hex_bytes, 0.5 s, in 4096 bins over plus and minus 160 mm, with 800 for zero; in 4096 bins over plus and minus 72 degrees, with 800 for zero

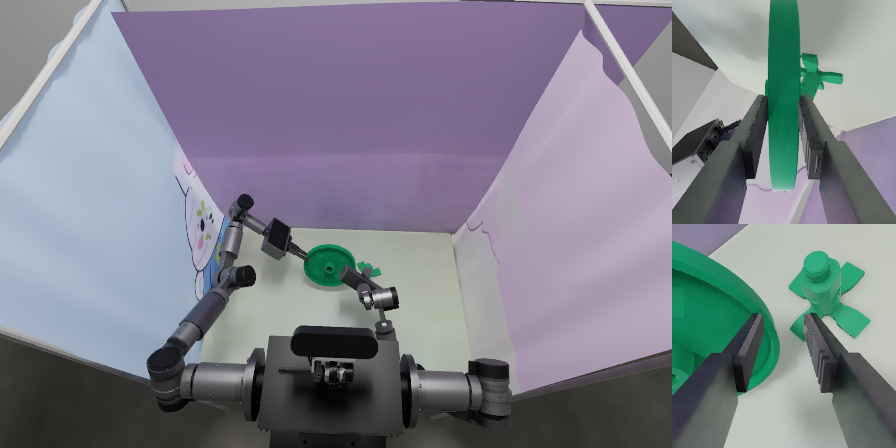R 113 1269 547, 0 78 62, 84 33 -42, 26. L -89 1249 607, 78 55 -28, 3 41 91, 18. Camera 1416, 2 86 52, 100 -2 0

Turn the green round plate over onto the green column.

88C8227A679A689984B8C7F68027FC800800800FFF
